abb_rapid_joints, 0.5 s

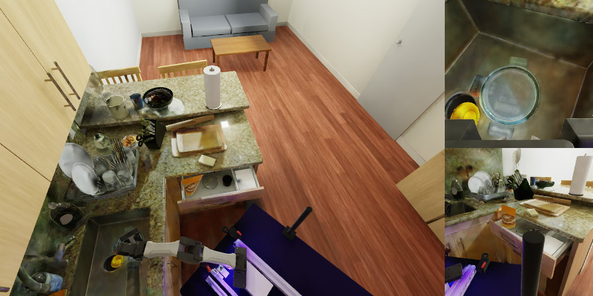R joints 1 144 124 -33 27 42, 602 -39 132, 54 -45 -71, -73 -68 -13, 32. Camera 81 210 1426, 6 -62 -78, -100 -9 0
MoveAbsJ [1.2,144.2,123.9,-32.9,27.3,41.9], vmax, fine, tool0;
g_MoveTo 32.2;

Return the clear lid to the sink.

MoveAbsJ [-2.5,120.4,107.3,-31.9,14.6,19.8], vmax, fine, tool0;
g_MoveTo 40.1;
